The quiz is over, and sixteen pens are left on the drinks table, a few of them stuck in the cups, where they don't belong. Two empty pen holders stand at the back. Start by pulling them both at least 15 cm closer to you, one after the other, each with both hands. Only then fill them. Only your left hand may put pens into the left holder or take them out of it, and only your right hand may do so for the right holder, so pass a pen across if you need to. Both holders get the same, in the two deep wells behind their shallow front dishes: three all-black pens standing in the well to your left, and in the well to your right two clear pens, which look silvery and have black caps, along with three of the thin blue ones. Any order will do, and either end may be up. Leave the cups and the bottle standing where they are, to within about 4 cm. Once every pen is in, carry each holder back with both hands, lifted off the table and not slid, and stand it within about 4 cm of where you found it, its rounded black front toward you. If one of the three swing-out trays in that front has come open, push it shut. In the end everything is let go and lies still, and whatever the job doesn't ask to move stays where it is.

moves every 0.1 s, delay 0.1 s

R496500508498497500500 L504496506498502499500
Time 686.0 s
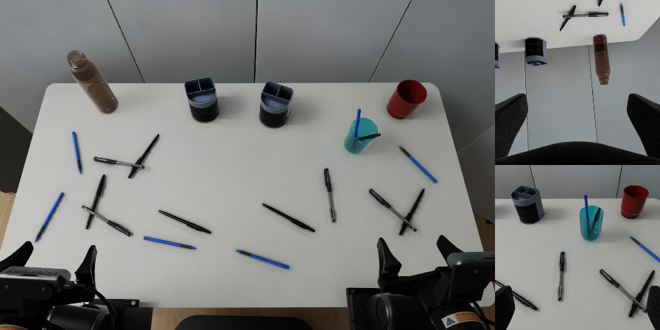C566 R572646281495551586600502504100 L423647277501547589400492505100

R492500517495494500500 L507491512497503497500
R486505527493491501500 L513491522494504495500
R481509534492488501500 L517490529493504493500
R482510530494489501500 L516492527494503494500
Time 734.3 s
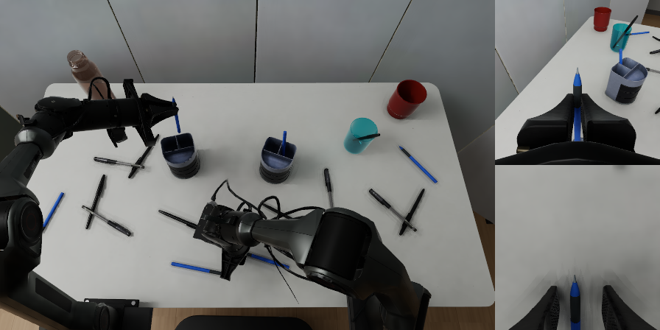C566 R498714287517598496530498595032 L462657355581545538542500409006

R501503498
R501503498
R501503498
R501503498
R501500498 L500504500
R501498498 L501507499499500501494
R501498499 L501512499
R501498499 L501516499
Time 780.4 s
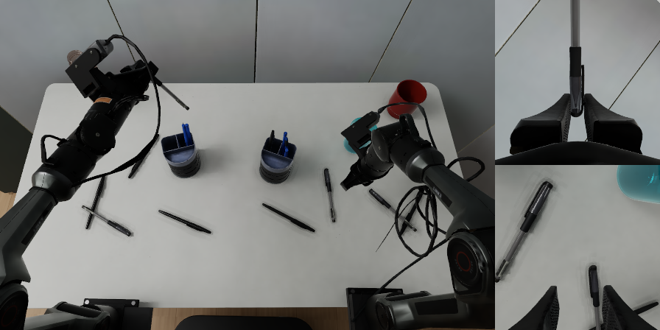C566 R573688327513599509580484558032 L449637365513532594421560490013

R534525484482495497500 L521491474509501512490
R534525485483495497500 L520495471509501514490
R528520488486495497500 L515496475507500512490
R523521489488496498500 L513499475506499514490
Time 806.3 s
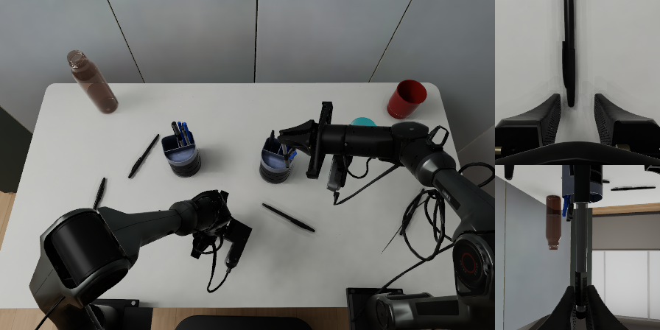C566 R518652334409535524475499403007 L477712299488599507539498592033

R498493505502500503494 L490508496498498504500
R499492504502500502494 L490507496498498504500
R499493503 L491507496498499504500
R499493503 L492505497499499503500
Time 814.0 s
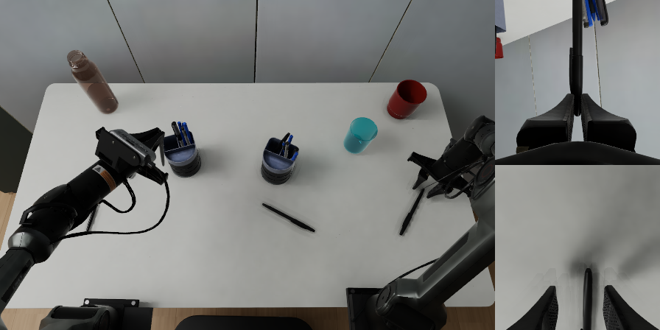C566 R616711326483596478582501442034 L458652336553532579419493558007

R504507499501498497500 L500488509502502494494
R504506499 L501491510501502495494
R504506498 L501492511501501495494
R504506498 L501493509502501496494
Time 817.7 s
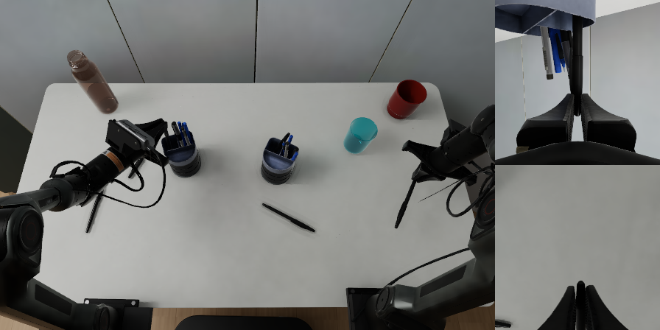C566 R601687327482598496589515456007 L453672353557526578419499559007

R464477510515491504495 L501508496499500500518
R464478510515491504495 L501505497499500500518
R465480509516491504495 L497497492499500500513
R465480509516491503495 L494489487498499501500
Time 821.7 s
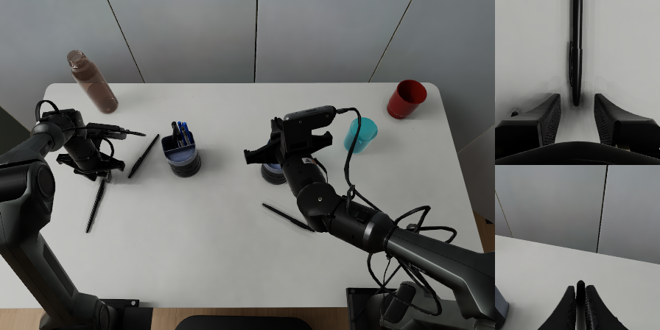C566 R515647340478543588597500525007 L405711333499599486401500512033

R494501507 L501506492
R495501508 L501506492497500500500
R496501508502501500495 L501506492497500500500
R497499507 L501506491497500500500
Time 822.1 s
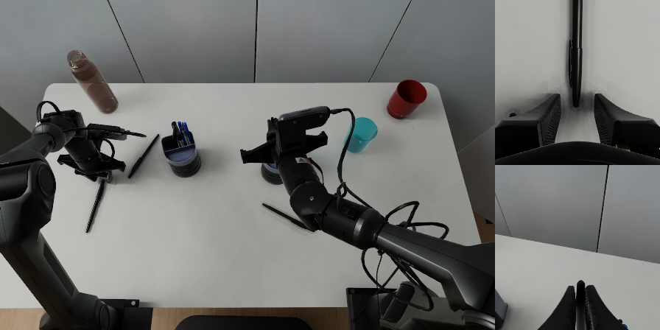C566 R514649341478542588597499524007 L405712333499599486401500512033

R498497506 L501505491497501500500
R499495505 L501504491497501500500
R499495504 L501503492497500500500
R499495504 L501503492497500500500
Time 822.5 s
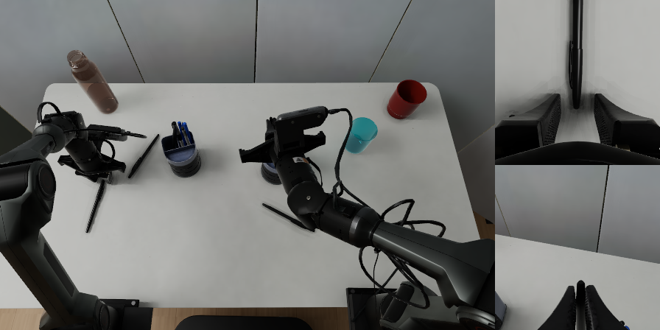C566 R513650342479542588597499524007 L405713333499599486401500512033

R499495504 L500502493
R499496503 L500502496
R500498502 L500501498
hold
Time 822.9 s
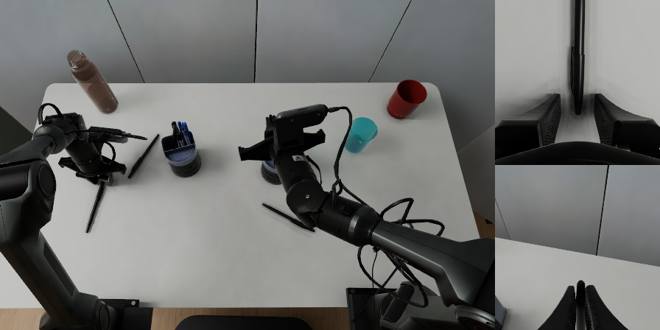C566 R513649343479541589597499524007 L405714332499599485401501512033

hold
hold
hold
R502500504 L500500499499501500467
R504501509 L500500499499501500467
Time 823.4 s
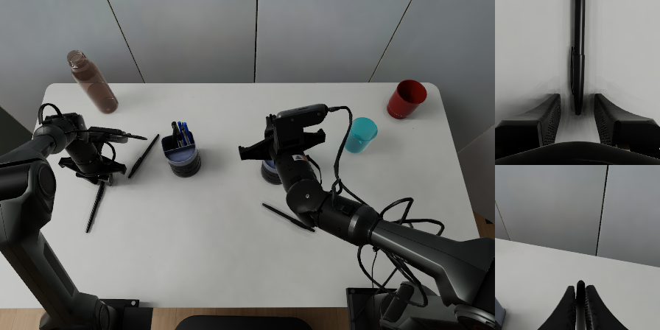C566 R513649343479541589597499523007 L405714332499599485401501512026

R507502517 L501501499499500500481
R508504522 L501501499500500500494
R507504522 L501500499500500500494
R506504520499497501495 L500499499500500500494
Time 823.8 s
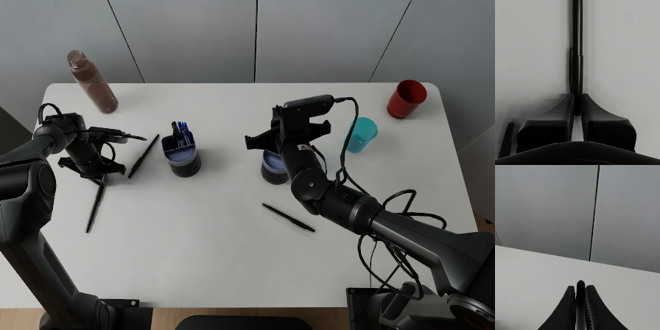C566 R517649350481540590598498521007 L405714331498599485401500512007

R503506513499497501495 L500494499
R501508508 L500490499
R498513503 L501483500
R497517500 L502477503502500500494
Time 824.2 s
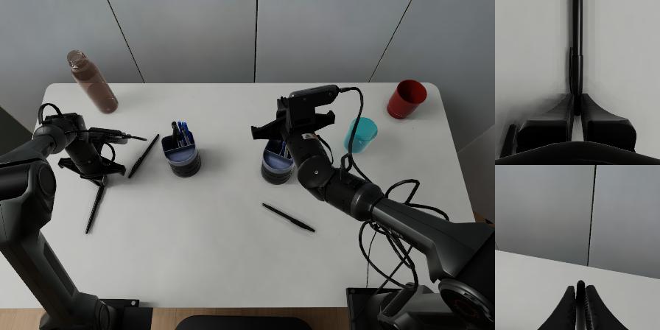C566 R519650355480540589597499522007 L405713330499598483401501512007

R498524497 L505472510507501501494
R499529496 L508470516511502502494
R501533497 L512471518514503503494
R502535497 L515474518516503503494
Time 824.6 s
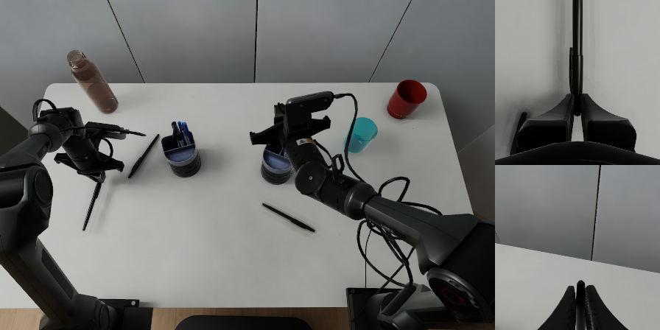C566 R518657355478541589597500524007 L406706332497599487401499514007

R502535497 L516476519517502503494
R502534497 L516476519517502503494
R503528497 L516476518517501503494
R503522497 L516476516518501503494
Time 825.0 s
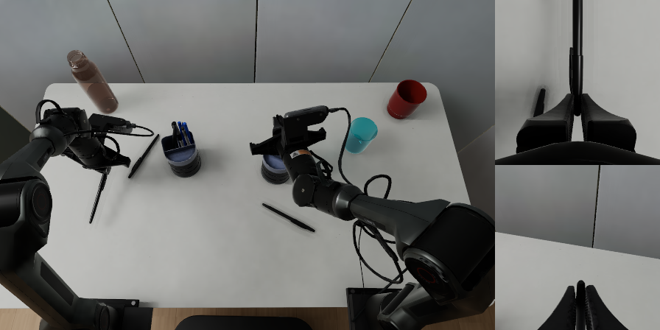C566 R518668354478541588597500524007 L412700335495600501402495517007

R503514498 L517476515518501502494
R503509498 L518475514518501501494
R503505498500500500519 L519475513518501500494
R503503498500500500519 L519475512518501500494
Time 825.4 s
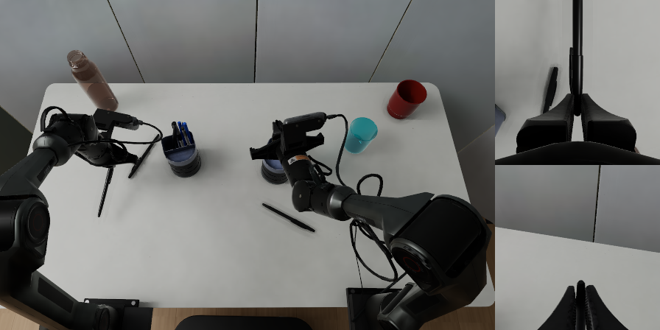C566 R518673354478541588597500524009 L418695338493598517402490517007

R505494493500500499513 L520475511518501500494
R506486487 L520474510518501499494
R511479478503495497500 L520475509518501498494
R514477470505489495500 L519475508518501498494
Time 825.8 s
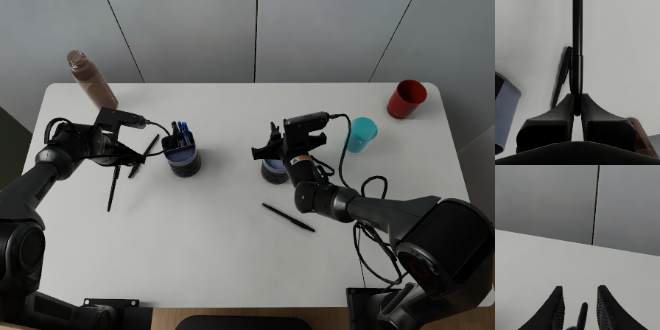C566 R519669353478539589597500524024 L424689339494595532402488517007

R511485474504489496500 L514480507514501498494
R512491473504487495500 L515479506514501497494
R515496470504486494500 L517477505515501497494
R517503466503485492505 L520475504517502496494
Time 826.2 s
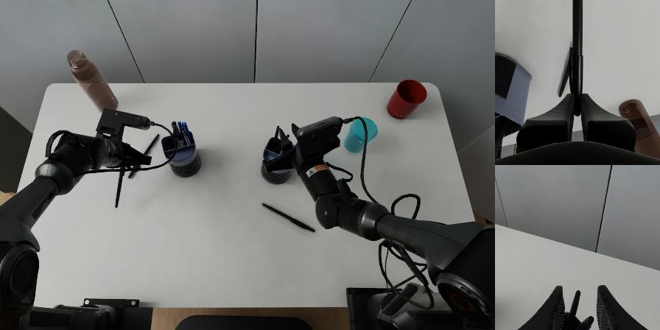C566 R523663344468535588593493536024 L428685339496590543402488517007

R516508464502484492505 L521474504517502495494
R515514464500485492505 L521474503517502494494
R514519464498485492500 L521473502517502493494
R513524463496486492500 L521473501518503493494
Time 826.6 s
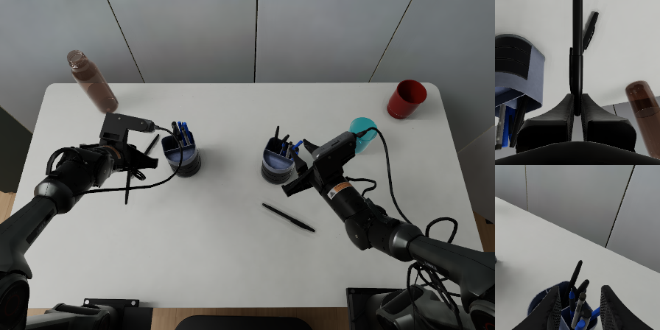C566 R529665334456535583584484551029 L434680338501583555402490517007

R513528463494486492500 L520473501518503493494
R512531463492487492505 L520473501517503493494
R511532464491488492505 L520473501516504492494
R507523473493492494500 L515478502513503494494
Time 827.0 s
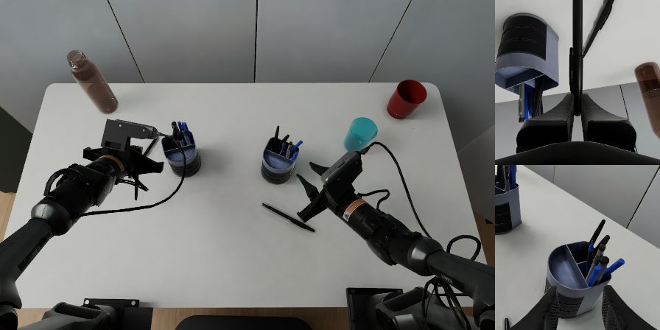C566 R533674323448545573574481565033 L440675337507574566402493518007

R508524474492492494500 L515478502512503494494
R511528473490492493500 L516477501513503494494
R510525476490494494500 L514478501512503494494
R509529473488493494500 L514477501512503494494
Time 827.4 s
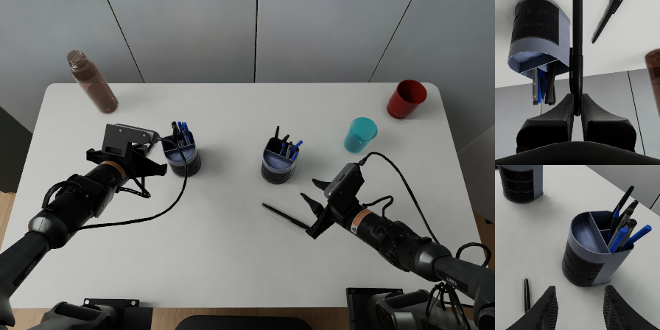C566 R536681315444553563565482573034 L444672336513568573402496521007

R512533472486493493500 L515476501513504493494
R511531474487494493500 L514478501512504494494
R511533473486492493500 L515476501512504494494
R513537473484492492500 L515474501513505493494
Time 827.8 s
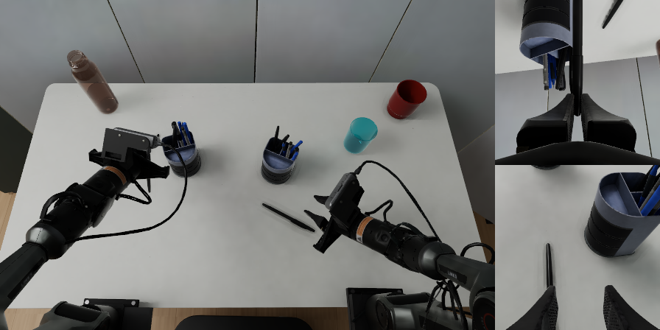C566 R538689308443564552558487580034 L447668336518560578403499524007

R512532477486493493500 L513476501512504494494
R508532482487493495500 L515474501513505493494
R505533488489494496500 L516472501514506494494
R502532494493496497500 L517469502515507493494
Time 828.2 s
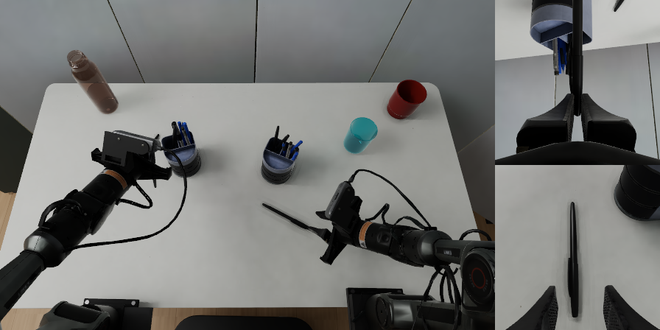C566 R541699301443574535550497586034 L450664335524552582404501528007

R498528498498497498500 L518467503516508493494
R497523502 L517467503516508493494
R497518504 L516468504515507494494
R497512503 L511473503512505494494
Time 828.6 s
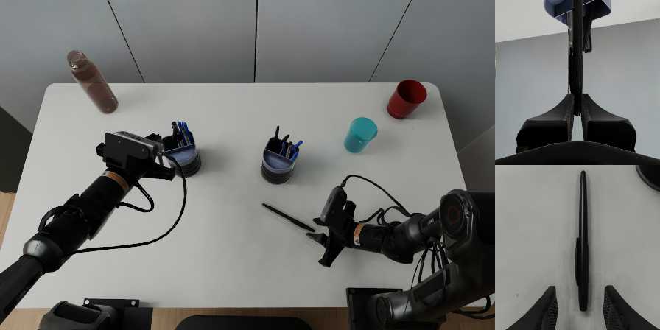C566 R541709300444577529547501588034 L455658336533540585407502536007

R498508501 L508476504511504495494
R498506500 L507478504510504496494
R499506499 L507480505510504497494
R499505498 L506482505509504497494
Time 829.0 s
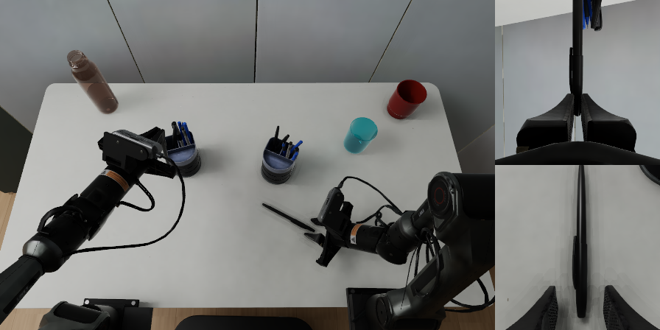C566 R540712301444577530547500588034 L458653337538531587408501540007

R499505498 L505486507508503498494
R499504498 L504488509507503498494
R499504498 L504489510507503498494
R499503498 L503488508507502498494
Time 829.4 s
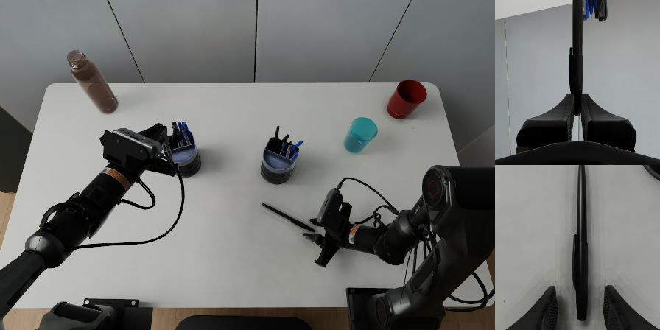C566 R540713301444577531548500588034 L459652339541527587409501542007

R500502498 L503487505506502499494
R500501498 L502487504505501499494
R500501498 L501488503504500498494
R501501498 L501488503504500498494
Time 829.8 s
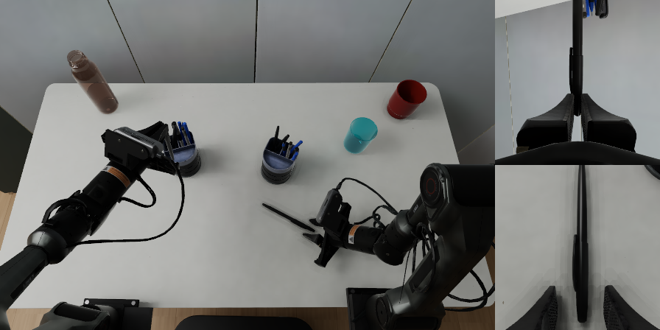C566 R540714301444577531548500588034 L459652340542526587410500544007

R500501498 L501488503504500498494
R500501498 L501489503504500498494
L500493502
L500496501
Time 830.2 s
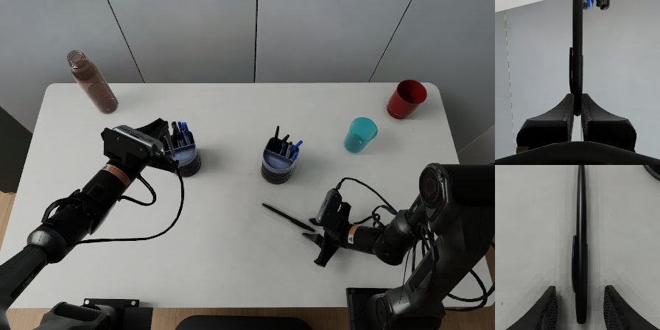C566 R540714301444577531547499588034 L460650340543523587410500544007

R501500498
R501500498
R500500498
R500500498
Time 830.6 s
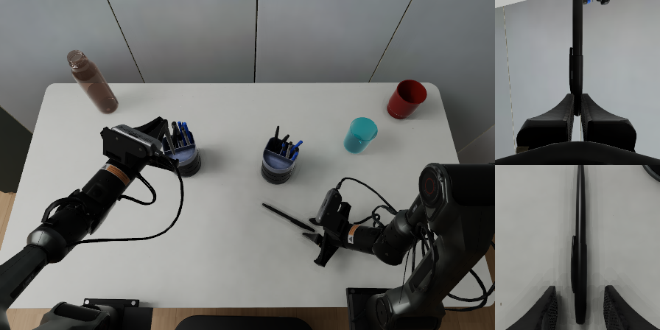C566 R540714301444577531547499588034 L460649340543521588410500544007

R501501499499501500466 L498501504
R500501499499500500466 L497501509
R500501499499500500480 L494501517
R500501499499500500494 L493502522
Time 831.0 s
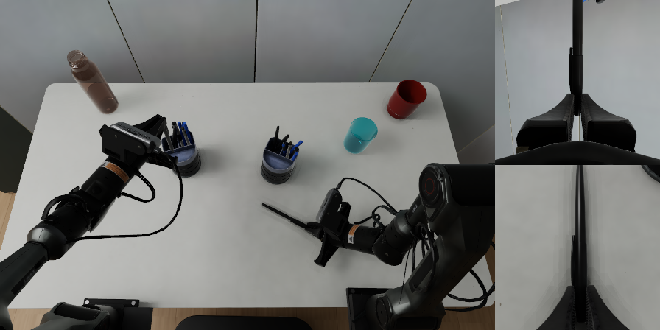C566 R540714301444576532548499588007 L458649343542521588410500543007

R500500499499500499494 L493502522
R500499499499500499494 L494502520499502499494
R500491501 L496505515
R501482503501499499494 L498507510
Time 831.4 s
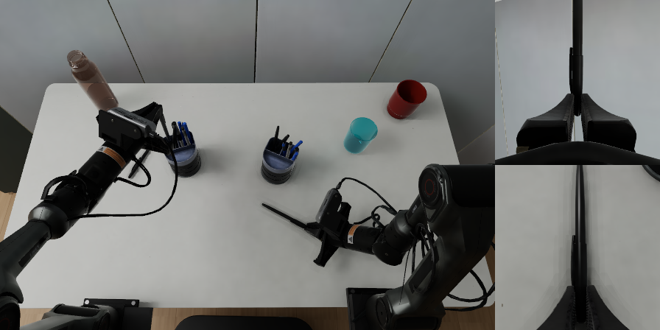C566 R540713301444577531548500587007 L456649350542521588410500543007

R500477506506496496494 L500512504
R498475509510492493494 L501516502
R497478512513488491494 L501522500
R497481513514488490494 L500528499
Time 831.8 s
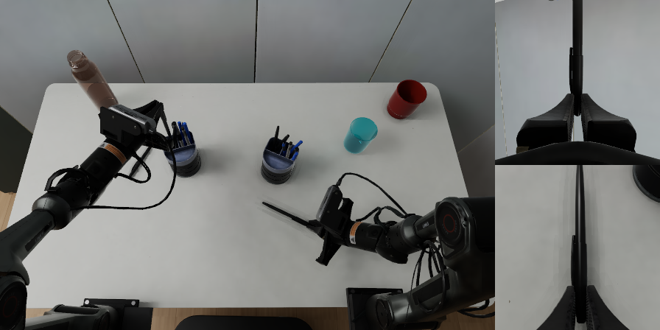C566 R540707302447578532544493590007 L456653352544521588410501544007

R496483517516487489494 L500534498
R495483519516487489494 L500538498
R495482521517487488494 L501537498
R495481523517488488494 L501536498
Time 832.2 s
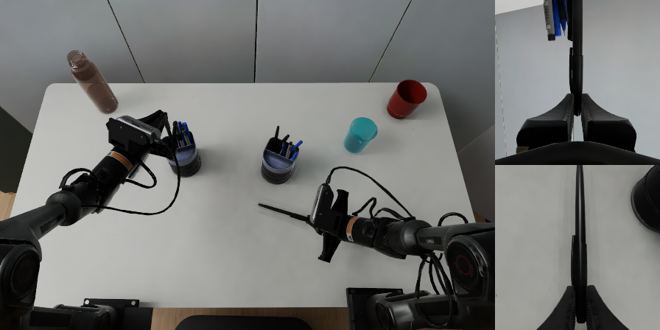C566 R539703305452580536528475593007 L455663353544521587410501544007

R494480523517487488494 L501529497
R493479523517488489494 L502524497
R492478523516488489494 L502516497
R491477523516488488494 L502511497
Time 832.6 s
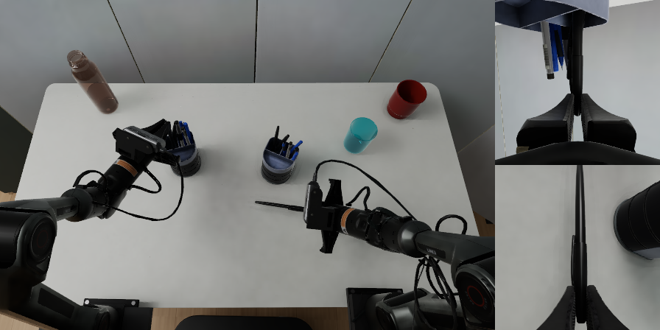C566 R538698310457580542509458590007 L455672353543521588410501544007

R490475523516488488494 L502507496499500500518
R490474522516487488494 L502505496499500500518
R489473522516488488494 L499497491499500500513
R488472521515488487494 L498490485
